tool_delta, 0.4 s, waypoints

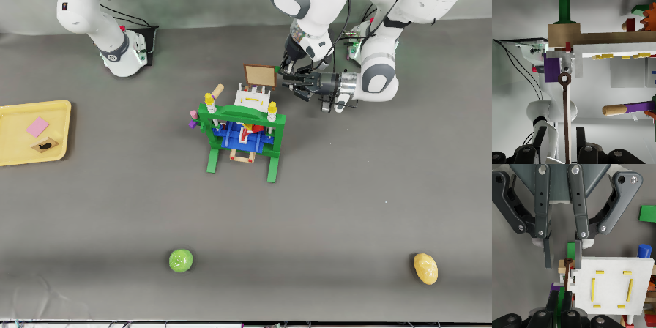R 85 822 600, -28 96 5, -17 0 -98, 4. L 104 880 598, -98 6 16, -16 0 -99, 26. Camera 1061, -4 95 32, 100 4 0

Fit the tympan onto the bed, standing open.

R500500500500500500496 L500501527500500500501
